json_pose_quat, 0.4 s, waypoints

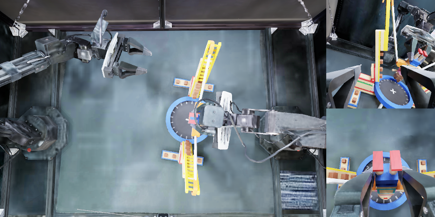R 41 -93 223, 10 70 -70, 99 -11 2, 30. L 210 49 235, -17 -98 -1, -91 16 39, 61. Camera 0 -7 853, 11 1 -99, 0 -100 -1
{"right": {"position": [0.041, -0.093, 0.223], "rotation": [0.249, -0.686, -0.617, -0.294], "gripper": 0.030}, "left": {"position": [0.210, 0.049, 0.235], "rotation": [0.618, 0.556, -0.443, 0.335], "gripper": 0.061}}

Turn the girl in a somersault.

{"right": {"position": [0.044, -0.075, 0.226], "rotation": [0.154, -0.726, -0.644, -0.184], "gripper": 0.027}, "left": {"position": [0.210, 0.050, 0.235]}}
